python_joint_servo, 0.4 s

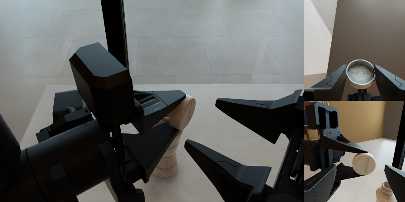R joints 33 41 22 18 -21 0, 217 -32 305, 58 82 -2, 82 -58 -2, 64. L joints -33 58 23 34 24 -94, 245 3 294, 54 -84 -1, 7 3 100, 34. Camera 62 28 491, 72 0 -70, 0 -100 0
right.servo_j([0.583, 0.719, 0.384, 0.305, -0.374, 0.005])
right.gripper.move(0.064)
left.servo_j([-0.582, 1.006, 0.409, 0.585, 0.416, -1.638])
left.gripper.move(0.034)

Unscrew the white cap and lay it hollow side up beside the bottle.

right.servo_j([0.580, 0.658, 0.383, 0.243, -0.362, 0.006])
left.servo_j([-0.448, 1.120, 0.349, 0.659, 0.409, -1.287])
left.gripper.move(0.028)
